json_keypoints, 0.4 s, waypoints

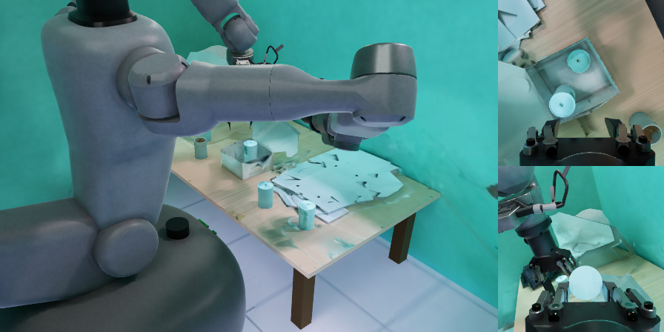R 464 28 235, 15 96 -23, 93 -22 -28, 40. L 430 192 127, 6 10 -99, -89 46 0, 60. Camera -324 -901 755, 51 70 -50, 81 -59 -1
{"right": {"points": [445.2, -87.4, 263.1, 435.3, 34.4, 243.6, 491.9, 21.2, 226.6]}, "left": {"points": [423.0, 179.7, 246.0, 394.1, 210.1, 126.6, 465.5, 173.4, 127.0]}}

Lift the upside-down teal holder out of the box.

{"right": {"points": [457.9, -119.3, 252.5, 462.9, 0.9, 257.3, 481.6, -1.2, 250.3]}, "left": {"points": [433.4, 150.9, 226.9, 419.5, 194.5, 108.9, 476.7, 137.8, 108.7]}}
